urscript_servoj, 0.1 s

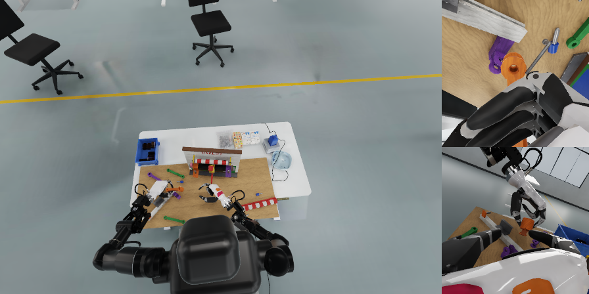R joints 12 -2 38 81 -92 -19 9, 334 88 201, -5 99 -10, 93 8 35, 33, tips -25 117 189, -27 170 196, -32 130 140, -50 131 137, -69 135 136. L joints -9 42 -51 -84 100 -1 -3, 379 262 119, 5 -61 -79, 98 -14 16, 14, tips 24 129 188, 25 165 193, 33 132 138, 50 134 137, 68 137 134. Camera 8 -25 1314, 49 -1 -87, -2 -100 0
servoj([0.2097, -0.0314, 0.6596, 1.4088, -1.6015, -0.3278, 0.1598]) # right
rq_move(171) # right
set_thumb([-0.025, 0.117, 0.189]) # right
set_index([-0.027, 0.170, 0.196]) # right
set_middle([-0.032, 0.130, 0.140]) # right
set_ring([-0.050, 0.131, 0.137]) # right
set_little([-0.069, 0.135, 0.136]) # right
servoj([-0.1625, 0.7284, -0.8919, -1.4665, 1.7425, -0.0109, -0.0447]) # left
rq_move(221) # left
set_thumb([0.024, 0.129, 0.188]) # left
set_index([0.025, 0.165, 0.193]) # left
set_middle([0.033, 0.132, 0.138]) # left
set_ring([0.050, 0.134, 0.137]) # left
set_little([0.068, 0.137, 0.134]) # left

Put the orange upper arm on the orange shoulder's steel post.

servoj([0.2097, -0.0323, 0.6596, 1.4086, -1.6013, -0.3278, 0.1601]) # right
rq_move(174) # right
set_thumb([-0.025, 0.118, 0.189]) # right
servoj([-0.0504, 0.6476, -0.9107, -1.5478, 1.6805, 0.1099, -0.0747]) # left
rq_move(255) # left
